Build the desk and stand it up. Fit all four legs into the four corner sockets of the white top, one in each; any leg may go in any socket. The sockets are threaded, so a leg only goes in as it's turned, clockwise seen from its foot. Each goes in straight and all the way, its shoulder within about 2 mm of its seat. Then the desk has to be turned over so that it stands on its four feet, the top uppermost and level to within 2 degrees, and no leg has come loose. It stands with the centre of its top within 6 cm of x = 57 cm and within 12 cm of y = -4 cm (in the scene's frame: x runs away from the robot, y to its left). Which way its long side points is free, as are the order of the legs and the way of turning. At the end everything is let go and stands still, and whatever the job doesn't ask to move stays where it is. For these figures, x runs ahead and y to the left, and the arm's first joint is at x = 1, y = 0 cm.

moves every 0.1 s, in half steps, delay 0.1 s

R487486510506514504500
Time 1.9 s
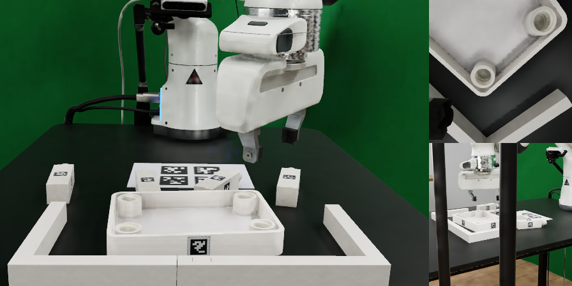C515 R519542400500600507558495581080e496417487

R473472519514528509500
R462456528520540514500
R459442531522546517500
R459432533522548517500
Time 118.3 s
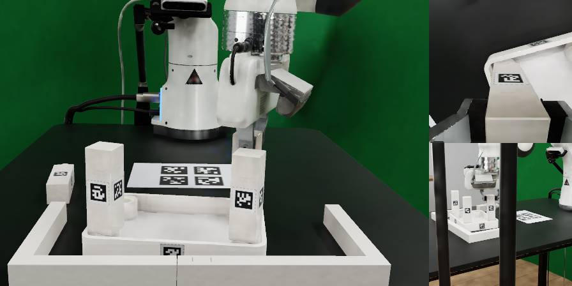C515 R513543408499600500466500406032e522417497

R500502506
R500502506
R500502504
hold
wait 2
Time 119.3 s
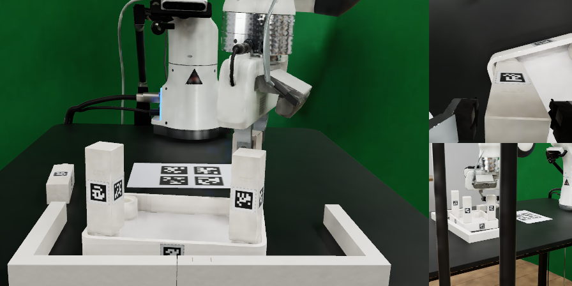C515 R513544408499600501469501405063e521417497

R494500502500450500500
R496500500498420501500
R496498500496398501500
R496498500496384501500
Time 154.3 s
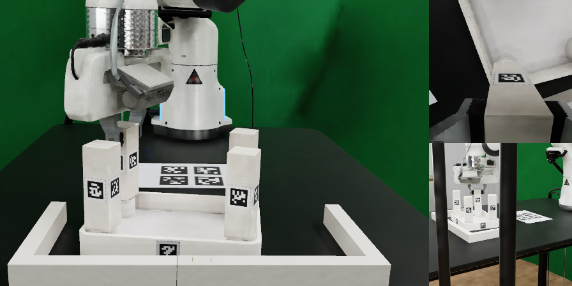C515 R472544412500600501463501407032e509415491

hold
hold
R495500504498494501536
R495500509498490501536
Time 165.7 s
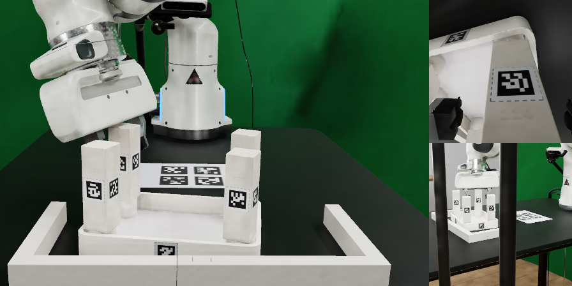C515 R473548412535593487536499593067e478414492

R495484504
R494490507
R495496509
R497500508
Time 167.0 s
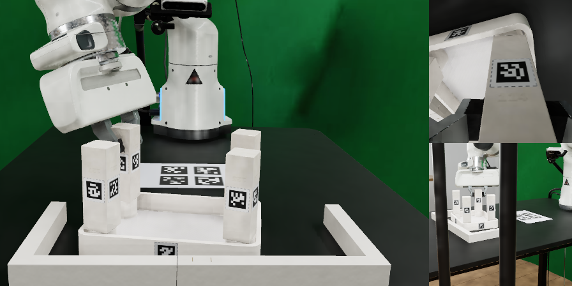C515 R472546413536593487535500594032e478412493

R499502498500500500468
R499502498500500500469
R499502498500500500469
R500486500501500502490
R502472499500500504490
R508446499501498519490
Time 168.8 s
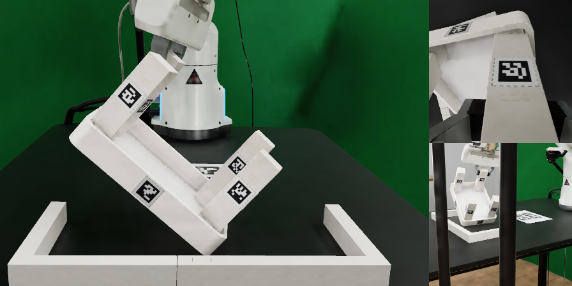C515 R484520414465593491520516597031e490402512

R547456482493498552490
R548464481493498552490
R552474480493498552490
R553488477493496552490
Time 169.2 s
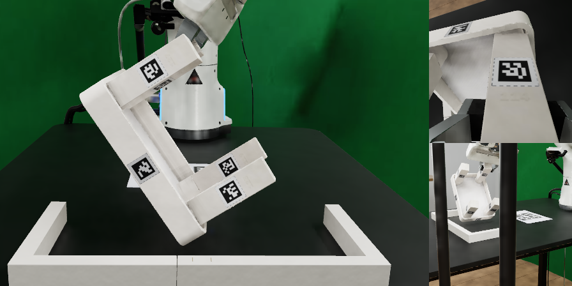C515 R490515415441580490512521597031e494403512

R554500474493496552490
R554512474493496552490
R554518474493496552490
R555528476491496553490
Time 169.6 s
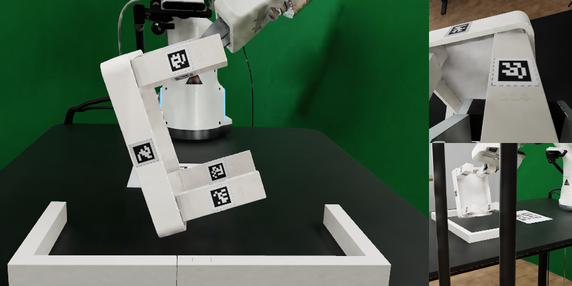C515 R496515416422561487503524597031e500406506

R553534477491496549490
R544530476491496538490
R538528476492496529490
R529522476492498524490
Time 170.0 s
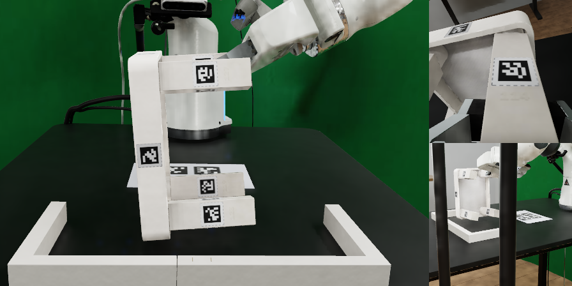C515 R502521415411543484495525597031e507411497

R524518480491498521490
R521514483492498518490
R521514483493498516490e519528467
R520514486492498514490e516526470
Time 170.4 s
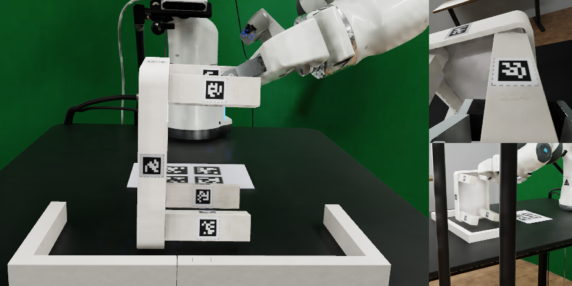C515 R503524415408536483492525596031e510415493

R518512485493498509490
R514514486493500505490
R509512486495500504490
R507508484494500502490
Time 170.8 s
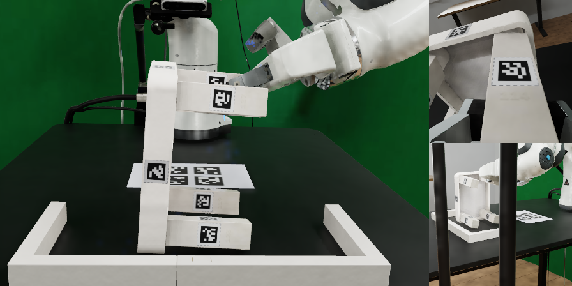C515 R505526415407533482491526596031e512417491

R505504485494500502490
R506504487494500502490
R506504487494500502490
R508504486494500502490
R508504488
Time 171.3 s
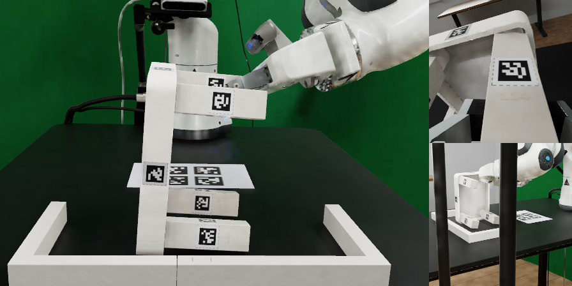C515 R505526414407533482491526596031e512418490

R506504489
R505502491
R502502495
hold
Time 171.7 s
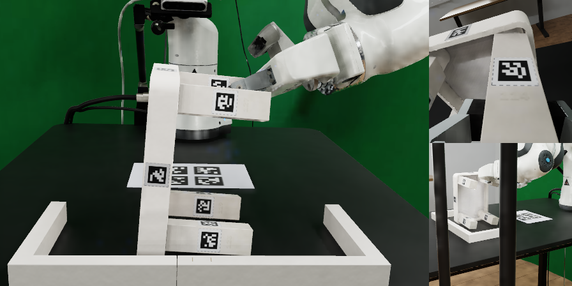C515 R506527413407532482491528596031e512419489

hold
hold
hold
hold
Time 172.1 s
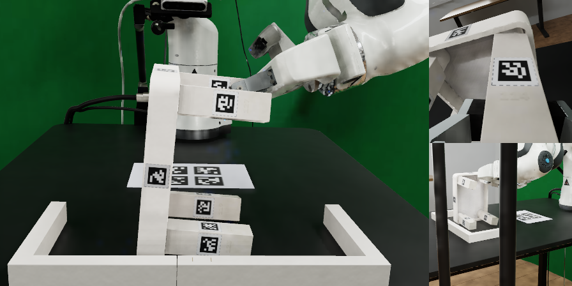C515 R506527413407531482491528596031e512419488

hold
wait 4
R499498503500500500537
R499498503500500500537
R501500504500500500530
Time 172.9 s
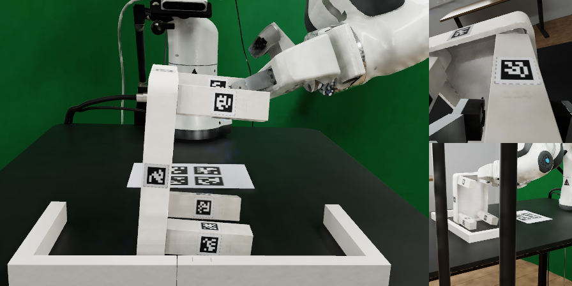C515 R505526412407531482491528595057e512419488

R501502504501500497511
hold
hold
hold
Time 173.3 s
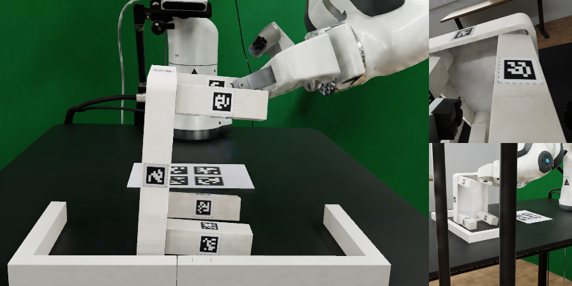C515 R506526413407531482490528595067e512418489

hold
R499502503502496484500
R496502501505490468500
R493500503505488457500
R488494507507486452500
R485490510508486450500
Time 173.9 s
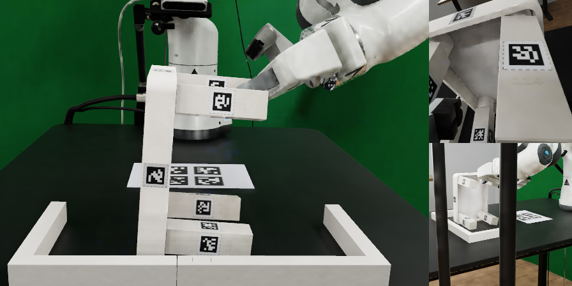C515 R506528411415547477491530595067e508415492

R488490513510484449500
R489492515511484451500
R491494514511486451500
R489496515511486451500
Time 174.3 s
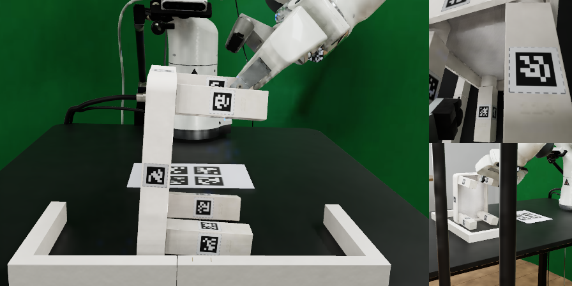C515 R505527411432568471490530595067e500408500

R485496512511488451500
R478494511510488449500
R473492508508488450500
R471492507508486450500
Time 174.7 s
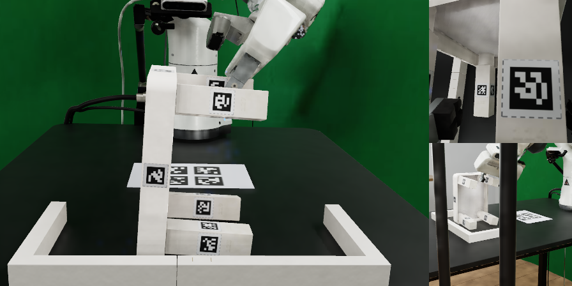C515 R503528411455584470491529595067e495405506

R470492505507486452500
R472492505507486452500
R474492504506486455500
R479494502502490467500
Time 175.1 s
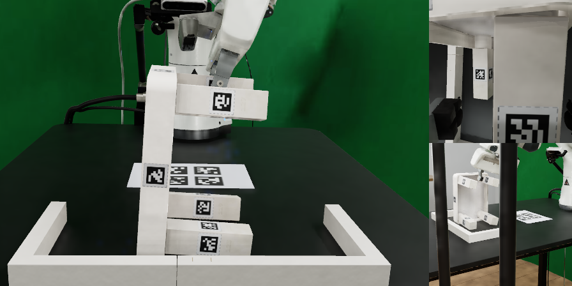C515 R500527411481594471491528596067e491404509

R482496503503490469500
R490498502504492471500
R493498503502490471500
R492498501501492480500
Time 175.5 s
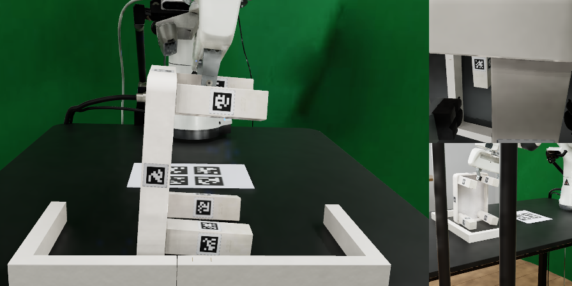C515 R498527411498596472491528596067e490403509

R487498501501492480500
R490498502501494480500
R489500500503490469500
R493500498504492477500
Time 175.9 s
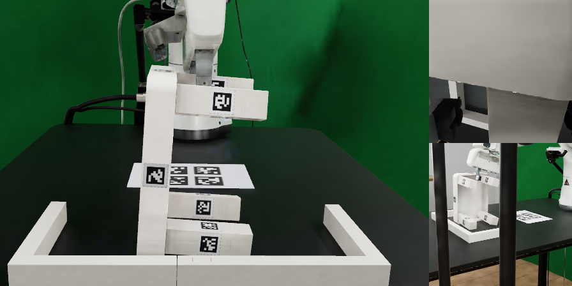C515 R496528412509596472491529595067e490403509

R498498494502494484500
R504494488502498489500
R510494487501498491500
R511494489502498493500
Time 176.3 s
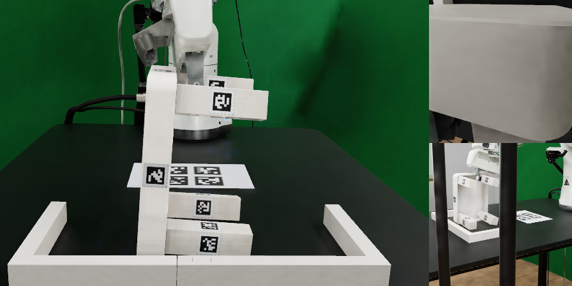C515 R495528413514595473491528595067e489403509

R508494488502498493500
R505494490
R501496491
R500500496
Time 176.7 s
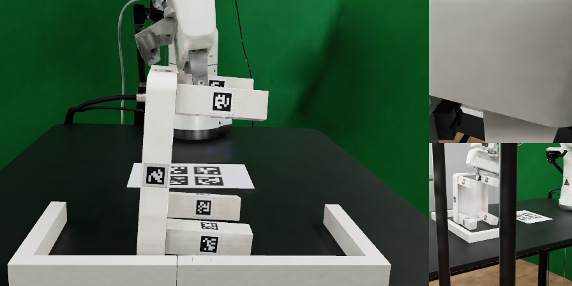C515 R496527411517595474491528595067e489403509

hold
R501504502
R501504502
R500504500
R500504500
R500504500
R500504500
R500504500
R500504500
hold
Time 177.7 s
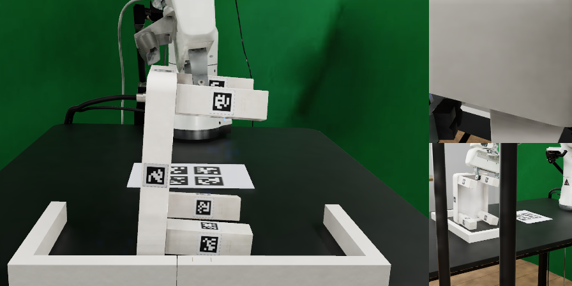C515 R496527411517595474491528596067e489403509

hold
hold
hold
hold
R499500498498500501460
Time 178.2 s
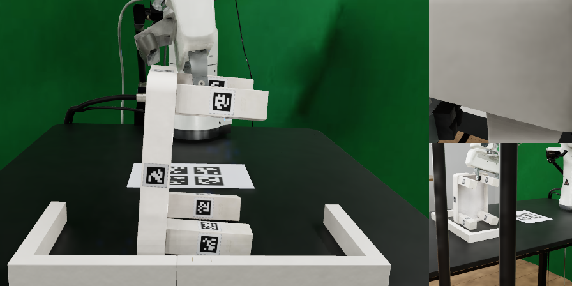C515 R496528411517595474491528596067e489404509

R499500498498500501460
R499500498498500501460
R500500500500500500466
R500500500500500500470
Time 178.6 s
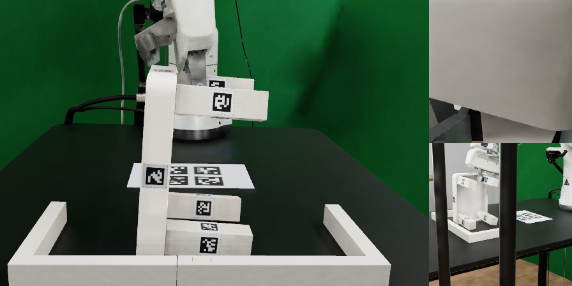C515 R496528411517595474491528596031e489404509

R500500500500500500470
R500500500500500500470
R502486499500500504490
R504474500498500507490
R513462501498500522490
R520454501497502531490
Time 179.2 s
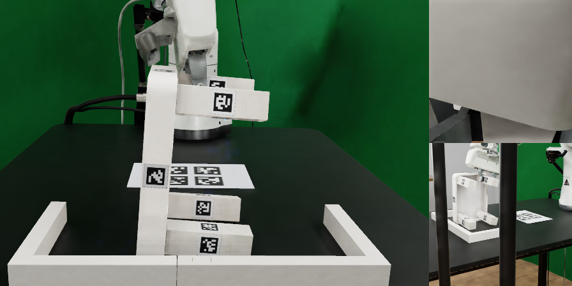C515 R496527411515595474489527595031e489403509

R521452505495504532490
R524454512494504539490
R522460517494502539490
R514466520493504537490
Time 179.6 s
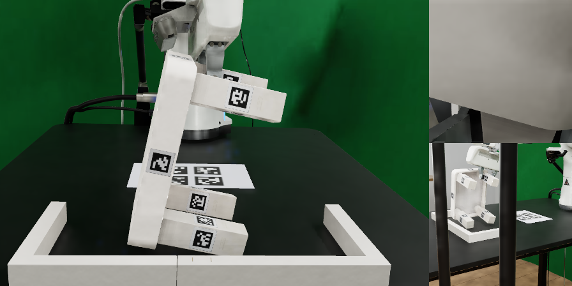C515 R501524409499596473483526595031e490403510

R514472520493504542490
R515472516493504548490
R516476509491504555490
R520478501490504557490
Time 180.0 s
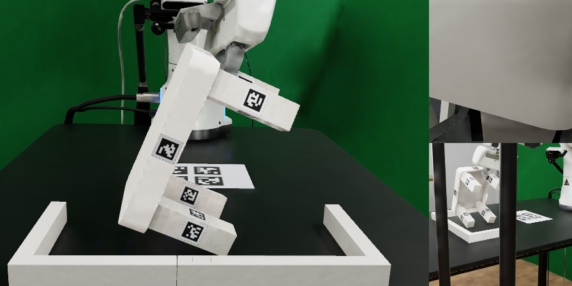C515 R504525413479594473478523595031e491403511

R521484494488504558490
R522494489488502558490
R520508486488502558490
R519518482486502557490
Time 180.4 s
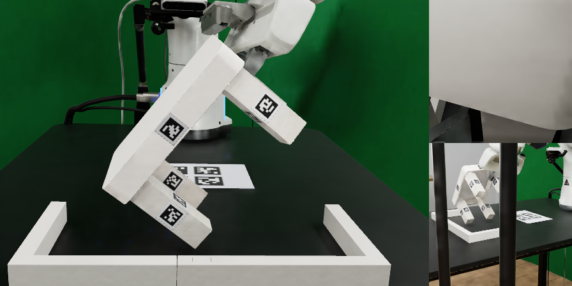C515 R508525415454584472472517595031e494404508

R518526480486502557490
R517532476484500558490
R516536474484500558490
R515538473482498559490
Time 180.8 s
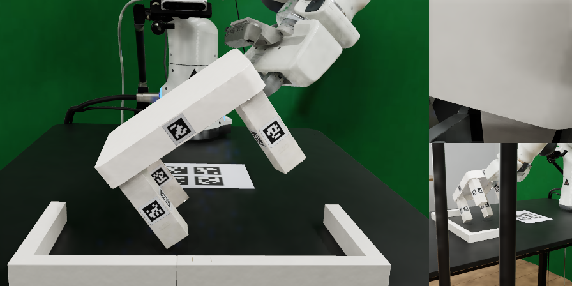C515 R511532416433568471469509594031e499410498

R514542471482498559490
R512546471482496559490
R510550470482496559490
R507548467481496555490
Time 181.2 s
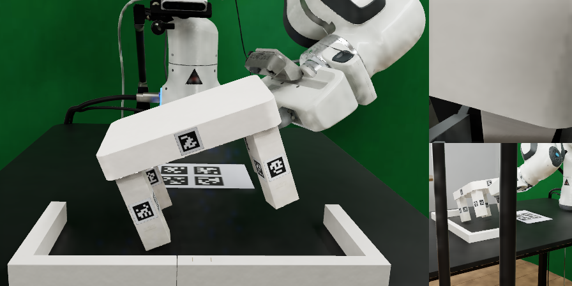C515 R513541417417548470467501594031e506420485

R503538469481496544490
R500532468482494535490
R499524470482494526490
R495518472485494521490
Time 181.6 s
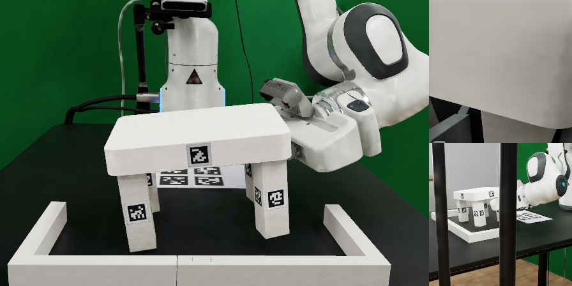C515 R514549416410531469467497594031e513431476

R496512474485494517490
R497510475486494514490
R498512477485492512490
R498512479485492512490
